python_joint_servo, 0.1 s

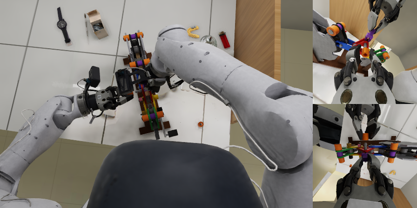R joints 42 -99 -56 -75 12 -49 14, 405 74 251, -14 32 -94, 94 35 -2, 12. L joints 77 -41 -56 -90 24 -51 1, 382 133 203, 36 -93 1, -81 -31 50, 23. Camera 177 14 1030, 21 2 -98, 11 -99 0
right.servo_j([0.738, -1.728, -0.971, -1.314, 0.211, -0.851, 0.251])
right.gripper.move(0.012)
left.servo_j([1.341, -0.721, -0.977, -1.567, 0.416, -0.889, 0.014])
left.gripper.move(0.023)

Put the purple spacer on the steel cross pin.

right.servo_j([0.729, -1.727, -0.971, -1.313, 0.204, -0.845, 0.249])
right.gripper.move(0.000)
left.gripper.move(0.000)
